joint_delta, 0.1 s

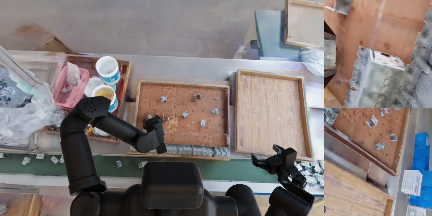R joints 35 -8 -53 -140 -6 43 69, 260 -419 215, 75 35 -56, 40 -92 -4, 107. L joints 86 156 44 -123 -43 50 -74, 405 93 121, 54 21 -81, -36 93 0, 45. Camera 47 19 1227, 36 2 -93, 5 -100 0

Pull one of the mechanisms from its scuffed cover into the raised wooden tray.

L502502500502500501500513
